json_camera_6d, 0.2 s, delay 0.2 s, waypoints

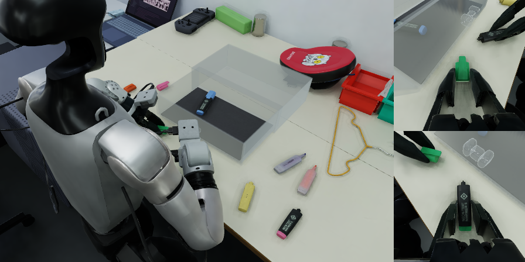R -20 67 865, -6 6 100, 99 -8 7, 24. L -106 -8 933, 76 54 35, -15 68 -72, 25. Camera 667, 0 -71 -70
{"right": {"position": [-0.020, 0.067, 0.865], "rotation": [-0.081, -0.995, 0.055, 0.995, -0.077, 0.066], "gripper": 0.024}, "left": {"position": [-0.106, -0.008, 0.933], "rotation": [0.629, -0.492, -0.602, -0.152, 0.681, -0.716], "gripper": 0.025}}

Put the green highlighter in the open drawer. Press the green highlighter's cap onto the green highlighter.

{"right": {"position": [-0.023, 0.043, 0.830], "rotation": [-0.242, -0.970, 0.006, 0.938, -0.233, 0.258], "gripper": 0.007}, "left": {"position": [-0.100, -0.042, 0.900], "rotation": [0.592, -0.422, -0.687, -0.327, 0.653, -0.683], "gripper": 0.006}}
